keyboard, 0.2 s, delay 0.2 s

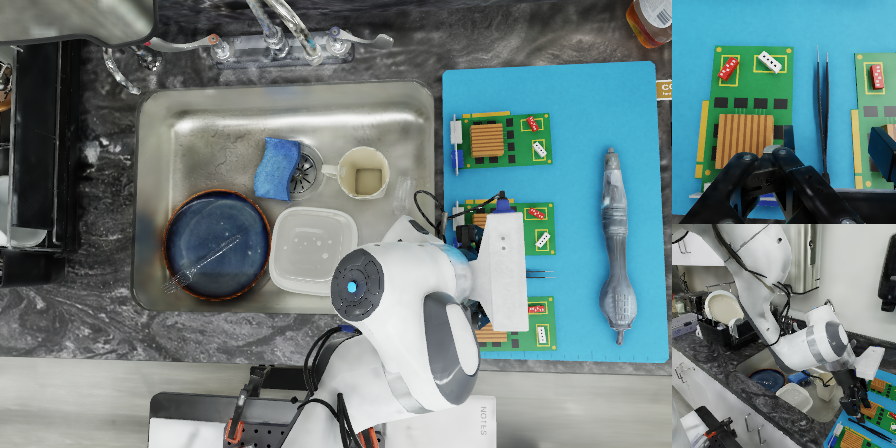R 129 800 -12, 52 85 2, 2 2 -100, 58. Camera 865, -13 99 8, 99 13 0

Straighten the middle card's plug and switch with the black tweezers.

> x1
